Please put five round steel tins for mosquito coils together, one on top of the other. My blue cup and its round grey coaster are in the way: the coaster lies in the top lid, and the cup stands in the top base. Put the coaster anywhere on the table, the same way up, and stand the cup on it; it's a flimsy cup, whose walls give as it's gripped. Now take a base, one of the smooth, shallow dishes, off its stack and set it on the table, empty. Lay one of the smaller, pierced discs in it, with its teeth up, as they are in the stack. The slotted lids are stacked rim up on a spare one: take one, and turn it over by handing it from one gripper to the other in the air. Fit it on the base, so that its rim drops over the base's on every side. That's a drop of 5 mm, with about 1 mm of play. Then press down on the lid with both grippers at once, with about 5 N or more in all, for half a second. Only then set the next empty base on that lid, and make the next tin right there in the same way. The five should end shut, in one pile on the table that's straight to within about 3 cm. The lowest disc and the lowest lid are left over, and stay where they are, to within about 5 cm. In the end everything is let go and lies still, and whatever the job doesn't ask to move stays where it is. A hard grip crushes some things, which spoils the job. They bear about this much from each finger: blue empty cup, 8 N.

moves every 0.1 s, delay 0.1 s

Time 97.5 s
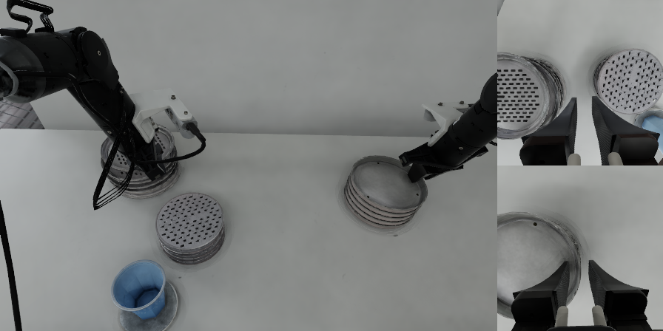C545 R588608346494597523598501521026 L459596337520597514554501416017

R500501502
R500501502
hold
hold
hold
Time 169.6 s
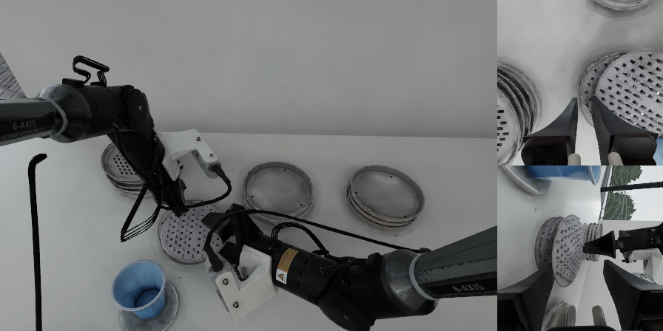C545 R487606312425535556472406521065 L468612331518598511554500416016

L505499495
L502499497
hold
hold
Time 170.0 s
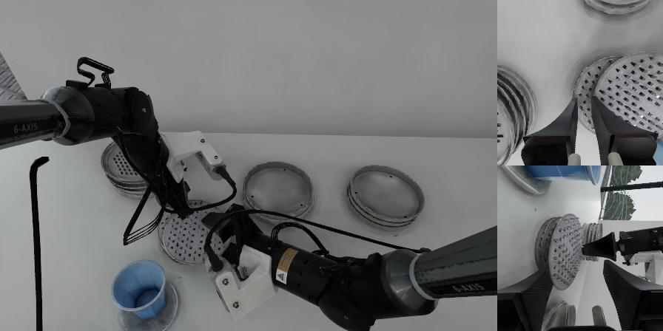C545 R487606312425535556472406521065 L468612331518598511554500416016

hold
hold
hold
hold
hold
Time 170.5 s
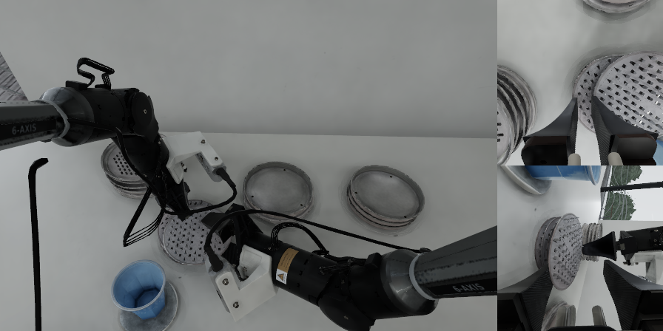C545 R487606312425535556472406521065 L468612330517598512554501416016

hold
hold
R502498499500500501460 L497489502
R503496498500500501460 L493478504
R504495497500500501460 L486468509499498500500
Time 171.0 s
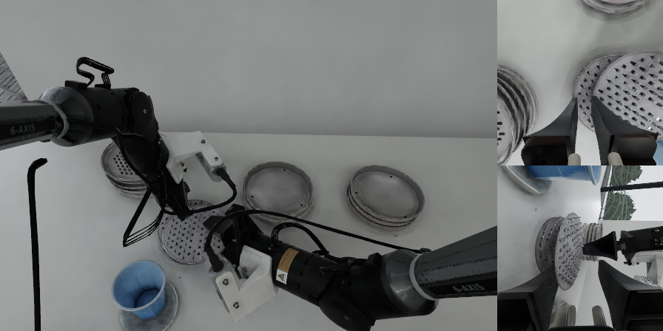C545 R487606311425535556472406521032 L468610331517598512553502415016

R504493497500500501468 L479464514499496500500
R503494497500500500480 L479471512499495500500
R504498496499500499490 L477482512499489500500
R505502496498500498490 L476490512499484500500
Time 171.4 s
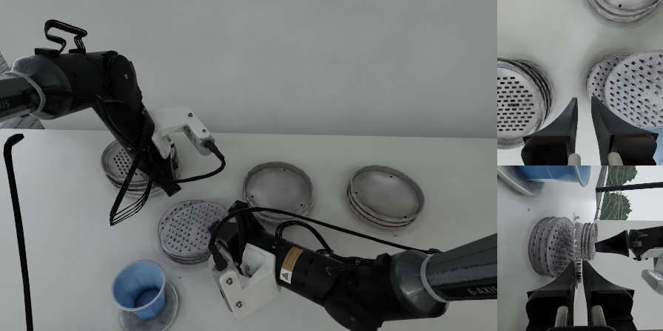C545 R488603311425533557473406519010 L463601335516598513558501418016

R505493499498500499490 L472495515499479500500
R505486500 L470498517499477500500
R509482505498501498490 L468500518499476499500
R514481511497503497490 L468501518499476499500
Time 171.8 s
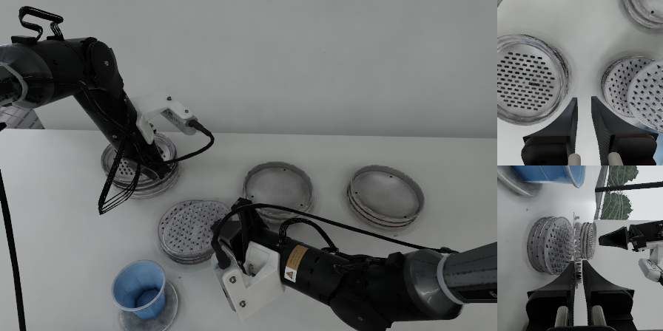C545 R489599311425533557473406520010 L454599340512598517576502435016

R524488520496506496490 L469501518499477499500
R530494526495509495490 L469500519500477500500
R524499522495507496490 L477500514500484500500
R524501523495508496490 L477500514500484500500
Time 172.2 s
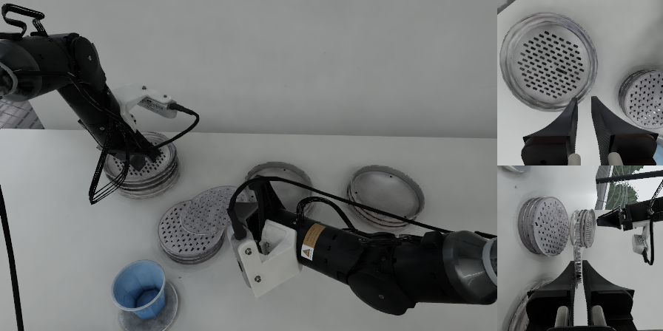C545 R497595317431538562471408525010 L445600345508598519589501455016

R526502526495508496490 L475499516501483500500
R522501522496507497490 L478499513501486500500
R525501524495508497490 L476499514501484500500
R527501526495509496490 L473498516502482500500
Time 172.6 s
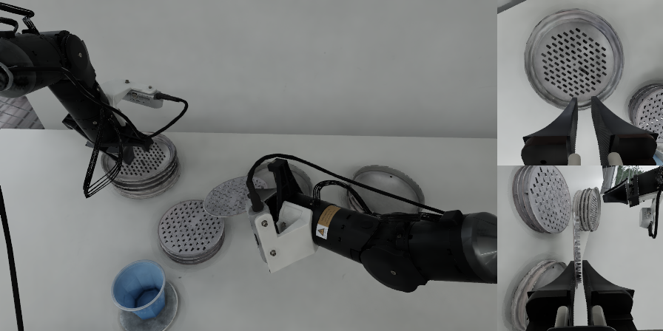C545 R506595325438543566471410532010 L439600349505598521596501472016

R523501522496507497490 L477498514502485500500
R524501522496508496490 L476498513502485500500
R523501521495507497490 L477497514502486500500
R523501521495508496490 L477496515503486500500
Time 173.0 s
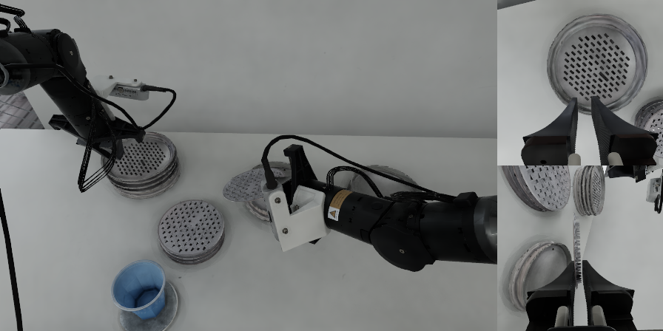C545 R512595331445547569471412537010 L433601352502598522599501486016

R517501515496506497490 L482496511502490500500
R514502512497505498490 L484496509502491500500
R514502512497504498490 L485496508502492501500
R515501513497504498490 L486496508502493501500
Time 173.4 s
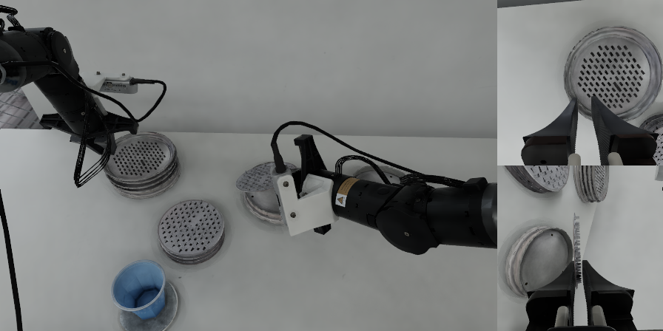C545 R517595335449549570471413540010 L429601355501597523600500497016

R513502511497504498490 L486496507502493501500
R511502509497504498490 L487495507503494501500
R510502508498503498490 L488495507503495501500
R510502508498503498490 L488494508503495501500
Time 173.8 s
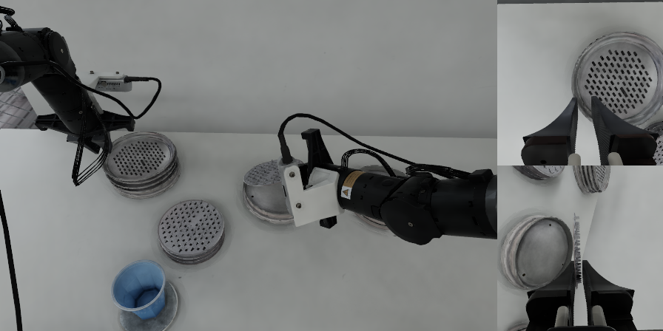C545 R520595337452551571472414542010 L427602356499597523600500504016

R510502509498503498490 L488494509503495501500
R509502508497503498490 L488494508503496501500
R506502506498502498490 L490494506503498502500
R505503503498502499490 L492494505502499502500
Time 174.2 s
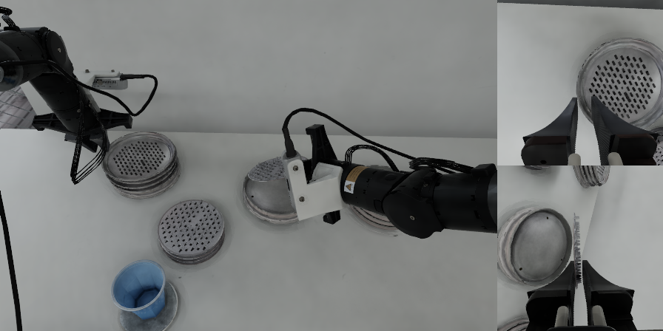C545 R522595339454552572472414543010 L426602357499597524600499508016

R504504502 L493494505
R503504502 L494494504
R503503502 L494494503
R503504502 L495495503
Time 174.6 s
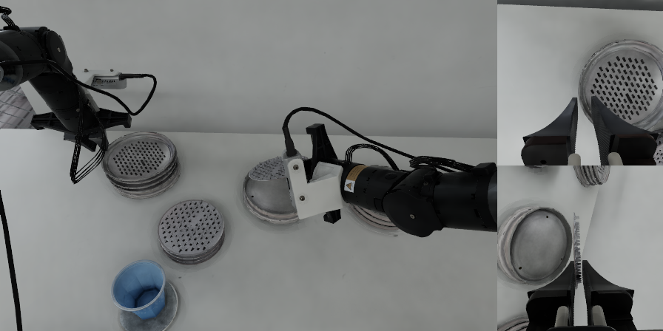C545 R522595339454552572472414543010 L425601357498597524600500508016

R503504502 L496496502
R502503501 L498497501
R501502501 L499498501
hold
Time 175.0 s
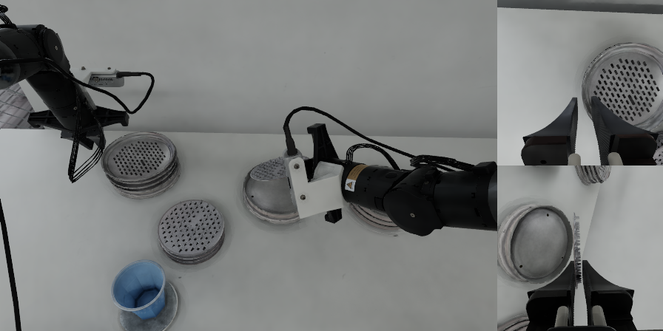C545 R522595339455553572472415545010 L424600358497597525600501508016

hold
hold
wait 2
R502506499 L500509502
R503510499 L500516504
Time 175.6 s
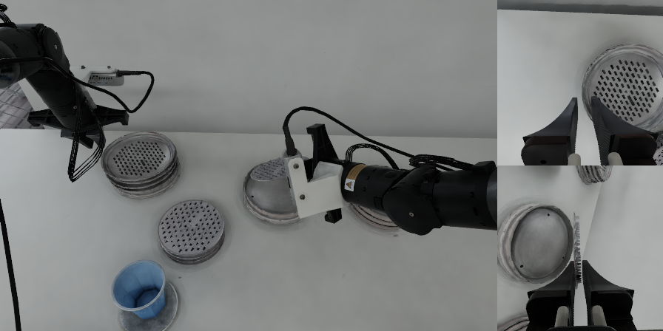C545 R522596339455553572472415545010 L424600358497597526600501508016

R503512499 L499520505
R502510498 L499521504
R501509499 L500519502
R500508499 L500516501
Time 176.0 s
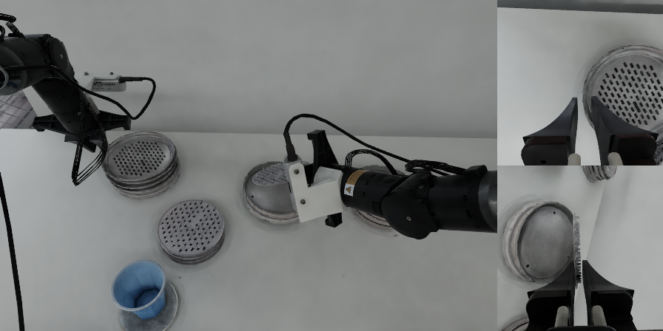C545 R523599339456554572472416546010 L424605360497597526600501508016

R499508500 L501514500
R499507499 L501512500
R498505501 L501510500
R497504503 L501507500
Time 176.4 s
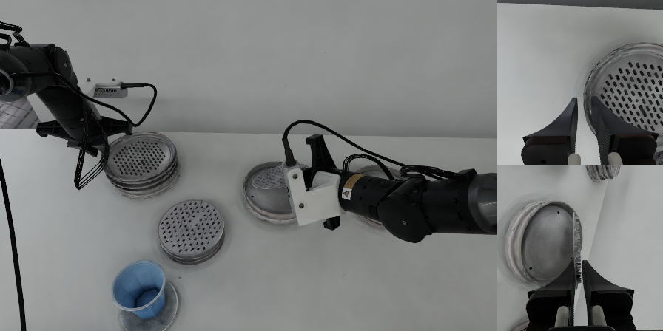C545 R523602340456554571471416546010 L423608360497597526600501509016

R496503504 L501505500
R497500504 L501505499
R498499502 L501505499
L501505499
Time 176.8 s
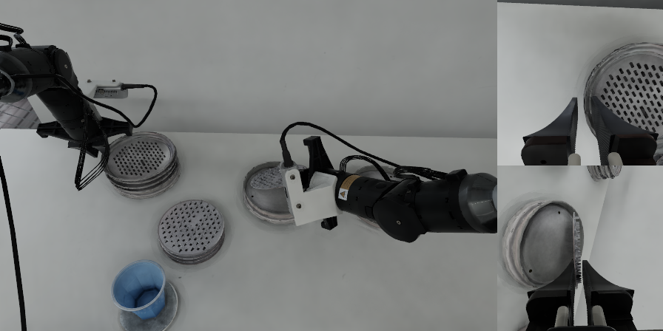C545 R523603341455554572472416546010 L423608360497597526600501509016

L501503500
L501502500
hold
hold
